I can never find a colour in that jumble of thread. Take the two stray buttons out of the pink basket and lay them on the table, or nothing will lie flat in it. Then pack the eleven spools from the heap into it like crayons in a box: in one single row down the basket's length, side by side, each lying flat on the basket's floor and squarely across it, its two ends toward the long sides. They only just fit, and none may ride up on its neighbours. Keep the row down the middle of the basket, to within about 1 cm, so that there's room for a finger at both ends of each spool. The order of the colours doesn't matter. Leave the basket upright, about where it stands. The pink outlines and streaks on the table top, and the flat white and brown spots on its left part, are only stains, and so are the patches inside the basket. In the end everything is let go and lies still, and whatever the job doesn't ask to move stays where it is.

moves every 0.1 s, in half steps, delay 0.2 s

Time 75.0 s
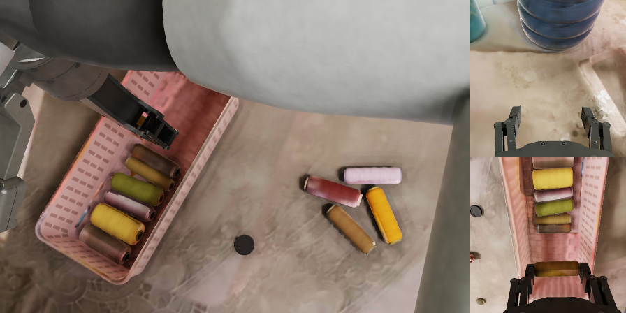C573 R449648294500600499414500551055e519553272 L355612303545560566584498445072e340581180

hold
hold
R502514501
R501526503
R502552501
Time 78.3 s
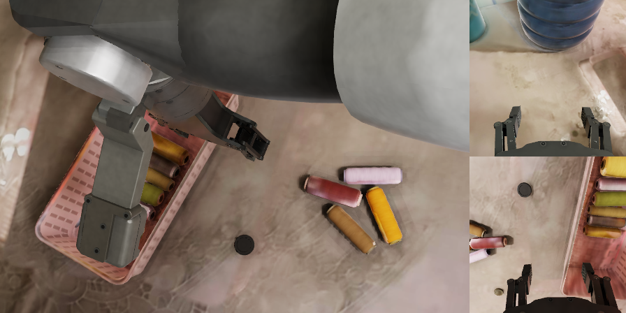C573 R471652290500600501406499534063e537551264 L355612303545560566584498445072e340581180

R617526477498480499500
R599524480498482499500
R558524489500490500500e542526462
R527528493e523534481
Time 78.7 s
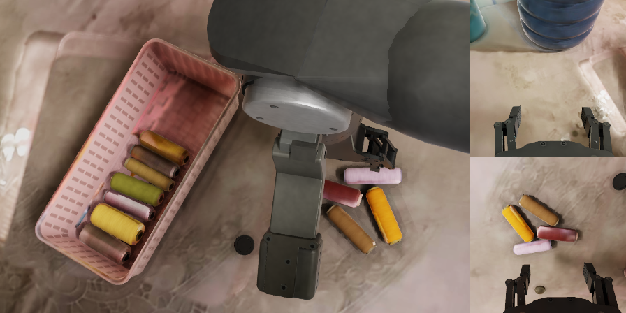C573 R496657286500600500401500516065e554550252 L355612303545560566584498445072e340581180

R504518493
R501504498
hold
hold
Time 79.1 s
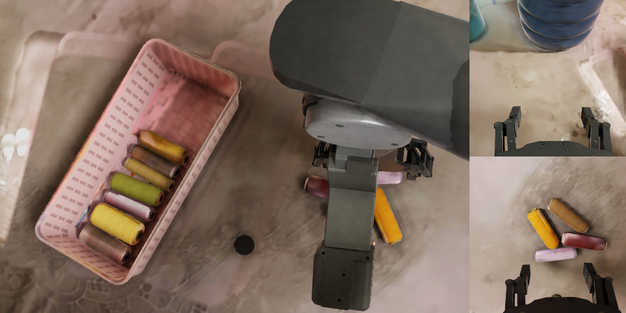C573 R502661285500600500401500514065e558553248 L355612303545560566584498445072e340581180

R502506501
R502512501
R501518498
R501522498
R501522498
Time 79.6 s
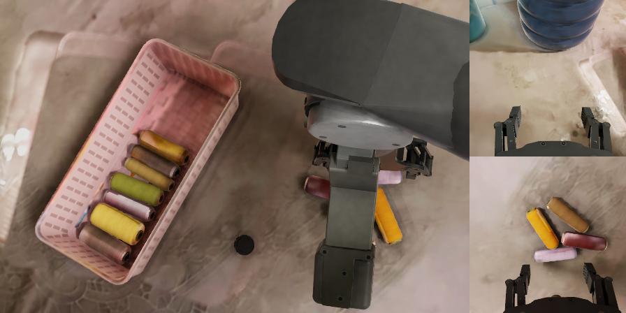C573 R502663285500600501401500514065e558554248 L355612303545560566584498445072e340581180

R503520499
R501518498e502522501
R501518498e503524499
R501510498500500500484
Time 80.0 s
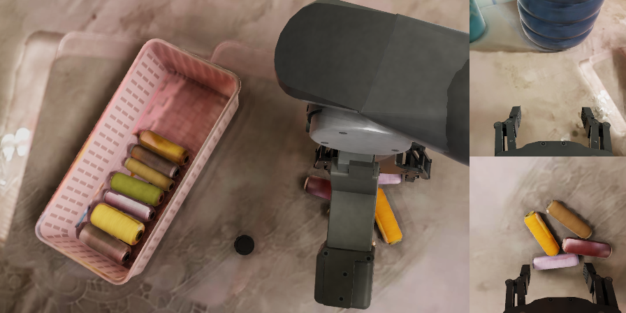C573 R502666285500600501401500514065e558556249 L355612303545560566584498445072e340581180

R503504499500500500484
R500502500500500500489
R500500500500500500494
R500500500500500500494
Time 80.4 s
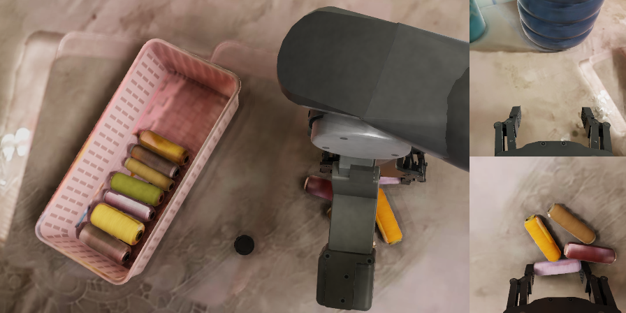C573 R502668285500600500401500514056e558559249 L355612303545560566584498445072e340581180

R500502500500500500494
R500488500500500500504
R500474500
R492466505
R483466508
R454466514500508500500
